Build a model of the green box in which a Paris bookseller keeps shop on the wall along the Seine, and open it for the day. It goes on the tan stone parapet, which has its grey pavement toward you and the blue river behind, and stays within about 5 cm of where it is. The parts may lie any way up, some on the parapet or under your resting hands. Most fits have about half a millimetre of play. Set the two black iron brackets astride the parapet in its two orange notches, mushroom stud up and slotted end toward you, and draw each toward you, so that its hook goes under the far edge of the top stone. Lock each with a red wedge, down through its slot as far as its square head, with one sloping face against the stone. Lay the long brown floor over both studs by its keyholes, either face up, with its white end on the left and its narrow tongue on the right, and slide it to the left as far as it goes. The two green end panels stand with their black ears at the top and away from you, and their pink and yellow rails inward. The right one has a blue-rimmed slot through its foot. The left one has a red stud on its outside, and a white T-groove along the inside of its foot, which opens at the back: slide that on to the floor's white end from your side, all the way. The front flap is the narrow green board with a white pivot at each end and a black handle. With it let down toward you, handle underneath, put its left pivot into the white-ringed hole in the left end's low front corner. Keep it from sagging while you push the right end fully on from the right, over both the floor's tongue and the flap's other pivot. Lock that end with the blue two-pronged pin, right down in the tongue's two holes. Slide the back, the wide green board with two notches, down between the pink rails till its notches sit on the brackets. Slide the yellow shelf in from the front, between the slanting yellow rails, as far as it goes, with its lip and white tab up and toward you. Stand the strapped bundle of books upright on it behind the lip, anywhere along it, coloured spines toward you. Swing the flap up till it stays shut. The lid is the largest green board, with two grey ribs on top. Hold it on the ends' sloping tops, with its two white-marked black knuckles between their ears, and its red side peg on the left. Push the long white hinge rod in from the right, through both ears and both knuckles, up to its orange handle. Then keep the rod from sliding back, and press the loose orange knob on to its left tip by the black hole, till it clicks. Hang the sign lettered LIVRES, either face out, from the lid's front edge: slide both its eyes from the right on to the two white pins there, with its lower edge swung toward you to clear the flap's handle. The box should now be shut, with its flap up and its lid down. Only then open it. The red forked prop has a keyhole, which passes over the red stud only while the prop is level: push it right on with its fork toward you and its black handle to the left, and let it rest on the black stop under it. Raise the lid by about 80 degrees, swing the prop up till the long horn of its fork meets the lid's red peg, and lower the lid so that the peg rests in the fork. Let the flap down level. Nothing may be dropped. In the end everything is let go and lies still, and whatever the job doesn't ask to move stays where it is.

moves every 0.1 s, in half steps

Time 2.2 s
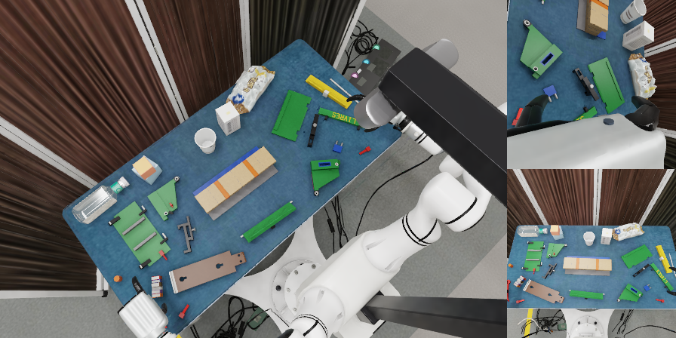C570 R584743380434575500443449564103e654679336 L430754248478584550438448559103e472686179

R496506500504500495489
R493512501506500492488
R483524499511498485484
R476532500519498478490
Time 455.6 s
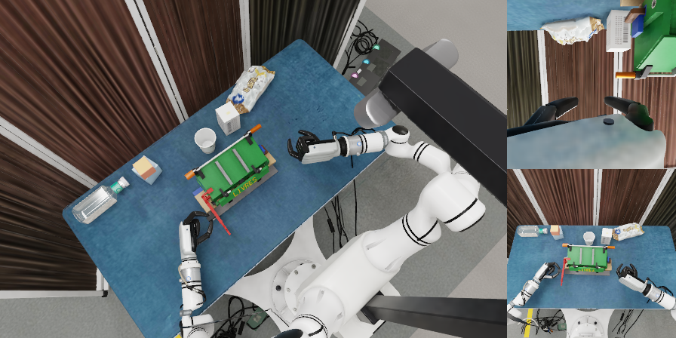C570 R534747363441528576421500439033e644722322 L469770303578501562438499578013e476722209

L504500502
L504500500
L504500502
L505498503
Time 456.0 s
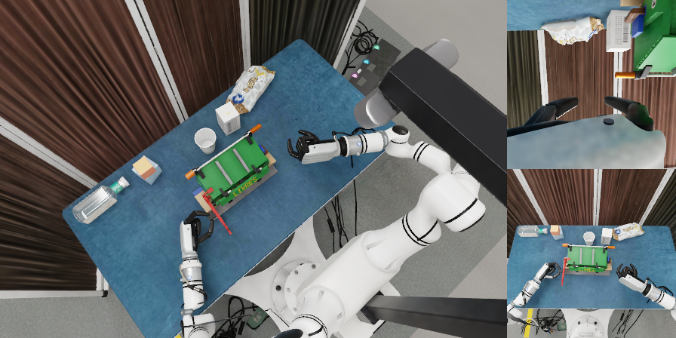C570 R534747363441528576421500439033e644722322 L470771304578501562438499578013e476722209

L505498503
L504498502
L502500501
L504500502
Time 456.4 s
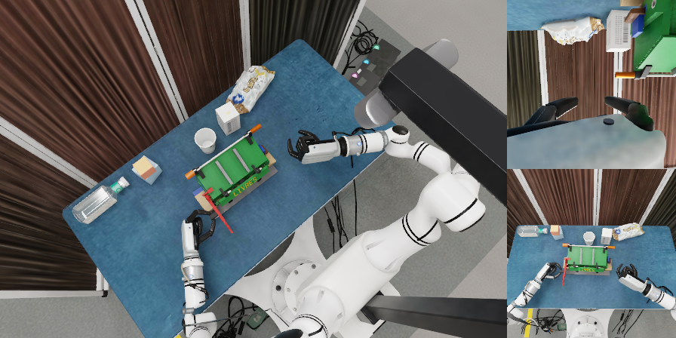C570 R534747363441528576421500439033e644722322 L470771304578501562438499578013e476722209

L505498503
L507498503
L505500503
L504500502
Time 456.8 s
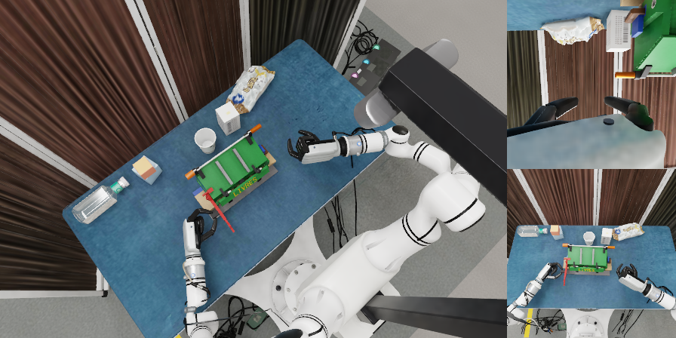C570 R534747363441528576421500439033e644722322 L472771305578501562438499578013e476722209

L505500503
L505498503
L507498503
L500500500
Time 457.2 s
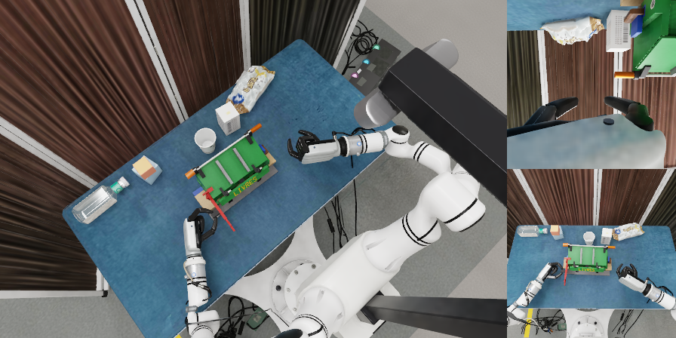C570 R534747363441528576421500439033e644722322 L472770306578500563437499578013e476722209

L500500500
hold
hold
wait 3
L504500500500498500493
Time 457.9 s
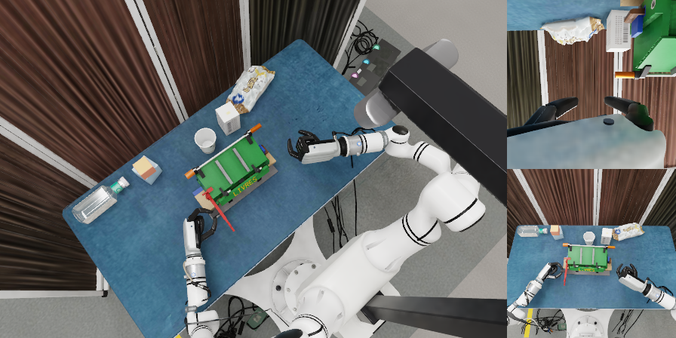C570 R534747363441528576421500439033e644722322 L472770306578501563437499578013e476722209

L504500500
L505500498
L506500501
L506502501503500504493
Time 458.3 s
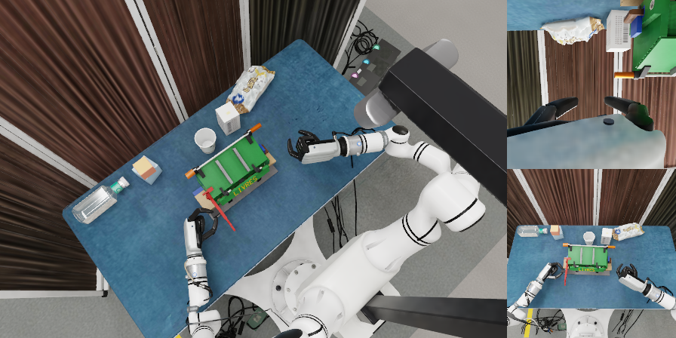C570 R534747363441528576421500439033e644722322 L472771306577500564436499577013e476723208

L506502501
L506504501506500505493
L504504500508500506493
L505504503506500505493
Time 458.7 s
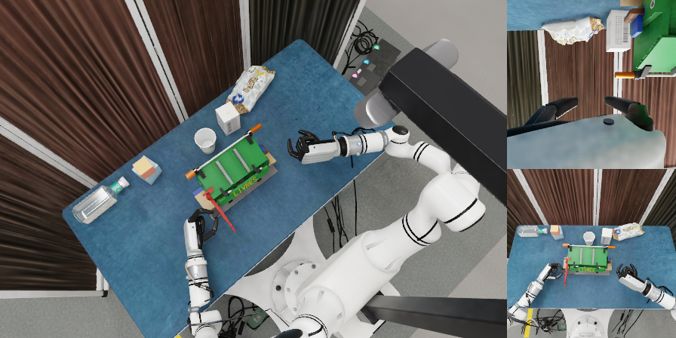C570 R534747363441528576421500439033e644722322 L472771305577501564436494577013e479725211

L505502503505500503493
L504500502
L504500502
L504500502
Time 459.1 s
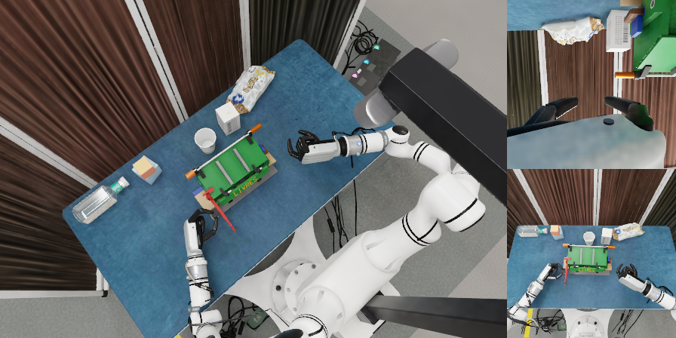C570 R534747363441528576421500439033e644722322 L472772305577500564436492577013e480727212

L504500502
L504500502
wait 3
L503500499500502500514
L502500496
L501502498
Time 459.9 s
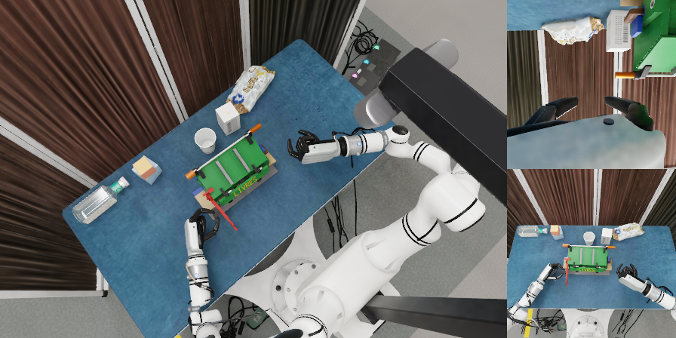C570 R534747363441528576421500439033e644722322 L473772306578500563437492578015e480727213

L496506498497500501492
L495508497497498501493
L495510497
L493510497
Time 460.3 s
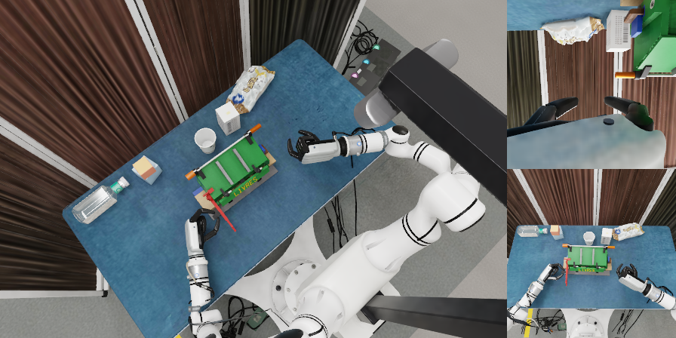C570 R534747363441528576421500439033e644722322 L473772306578500563437492578015e481727213

L494508499
L496506498500500500519
L496504498500500500519
L496502498500500500510
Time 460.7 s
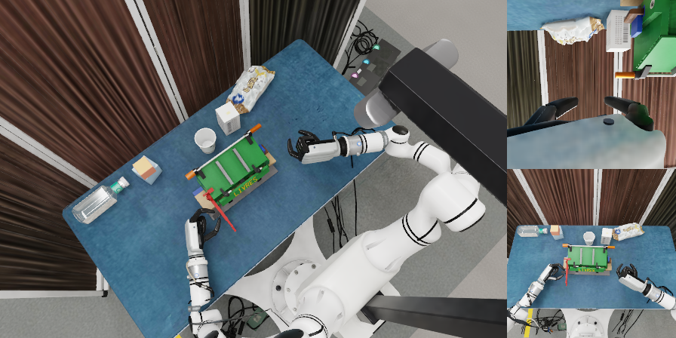C570 R534747363441528576421500439033e644722322 L473773306578500563437492578022e482729215

L496500498500500500505
L496502498
L496502498
hold
